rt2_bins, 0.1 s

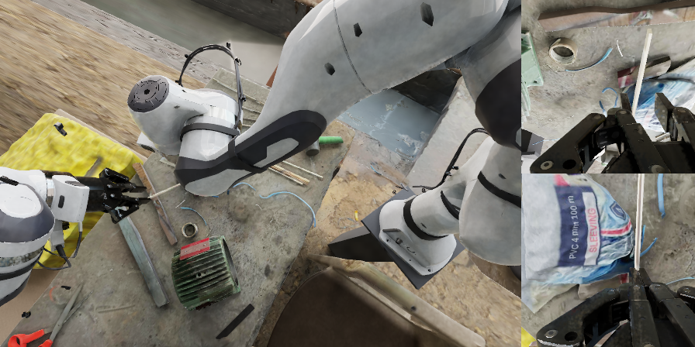R 441 4 118, -1 1 -100, -99 13 1, 3. L 458 157 152, -7 -50 -87, 99 -12 0, 30. Camera 153 -4 756, 28 -19 -94, -56 -83 0

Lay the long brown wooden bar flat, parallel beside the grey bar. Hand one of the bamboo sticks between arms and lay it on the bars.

0 128 128 128 128 128 128 255 128 125 123 128 128 128 169
